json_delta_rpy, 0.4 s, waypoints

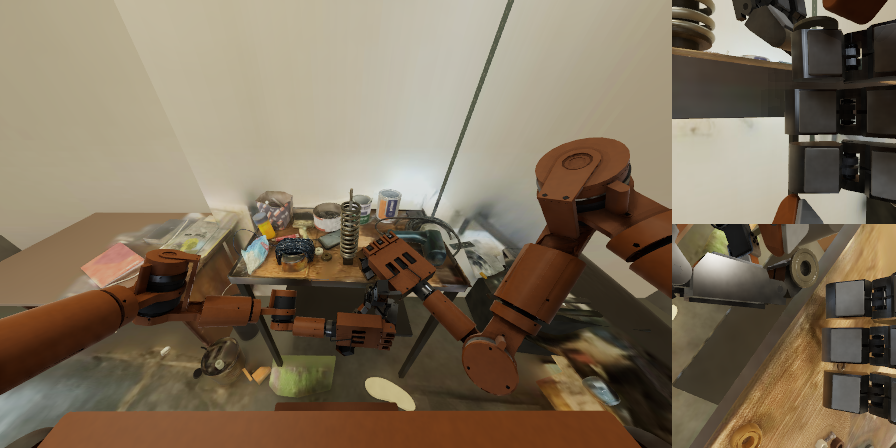R 449 -114 36, 1 0 -100, -94 35 0, 45, tips -133 -51 132, -145 -104 128, -123 -132 127, -99 -157 116. L 457 -114 -74, 98 2 -17, 14 -70 70, 9, tips -136 69 119, -107 79 112, -83 104 112, -60 127 100. Base. Head 0 36. Camera 82 1 543, 81 0 -59, 0 -100 0

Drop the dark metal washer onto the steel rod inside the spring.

{"right": {"position": {"x": 1.2, "y": -2.8, "z": -2.4}, "rotation": {"roll": 0.0, "pitch": -0.3, "yaw": -0.3}, "grip": 0.25, "thumb": {"thumb_x": -0.7, "thumb_y": -3.6, "thumb_z": -3.4}, "index": {"index_x": 12.0, "index_y": 9.9, "index_z": -2.9}, "middle": {"middle_x": 17.8, "middle_y": 15.5, "middle_z": -2.8}, "ring": {"ring_x": 15.3, "ring_y": 14.8, "ring_z": -4.6}}, "left": {"position": {"x": -1.5, "y": -0.5, "z": 0.3}, "rotation": {"roll": 0.0, "pitch": -0.2, "yaw": -0.2}, "grip": 0.06, "thumb": {"thumb_x": 0.0, "thumb_y": -0.4, "thumb_z": 0.4}, "index": {"index_x": -0.3, "index_y": 0.4, "index_z": 0.2}, "middle": {"middle_x": -0.4, "middle_y": 0.4, "middle_z": 0.2}, "ring": {"ring_x": -0.5, "ring_y": 0.3, "ring_z": -1.2}}, "head": {"pan": 0.0, "tilt": -0.1}}
